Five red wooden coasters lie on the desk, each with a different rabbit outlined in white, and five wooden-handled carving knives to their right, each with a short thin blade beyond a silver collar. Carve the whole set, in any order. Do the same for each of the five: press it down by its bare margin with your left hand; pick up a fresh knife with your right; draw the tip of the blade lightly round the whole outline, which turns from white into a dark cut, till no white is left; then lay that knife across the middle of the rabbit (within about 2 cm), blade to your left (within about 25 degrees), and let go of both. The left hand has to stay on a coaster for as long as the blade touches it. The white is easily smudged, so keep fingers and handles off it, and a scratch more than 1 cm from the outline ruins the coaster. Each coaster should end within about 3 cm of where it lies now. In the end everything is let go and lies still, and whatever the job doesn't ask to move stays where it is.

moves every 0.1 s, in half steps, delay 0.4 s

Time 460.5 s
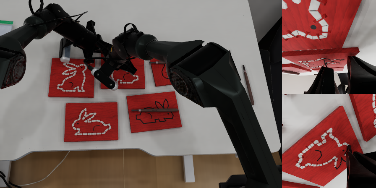C567 R496703360483595528418471549007 L493705371569572502501496600000

R499482504 L499510496
R499486504 L499510496
R498492507 L499508496
R498504505 L499508496
R499512504 L499508496
R501516502498502501493 L499510496
R502520499 L499508496
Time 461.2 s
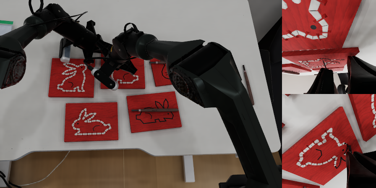C567 R496702360483595528418471549007 L493705371569572502501496600000

R504520492497502499493 L499508496
R506518487496502499493 L499508496
R509518484 L499508496
R510518480495500498493 L499508496
R514518480492502496493 L499508496
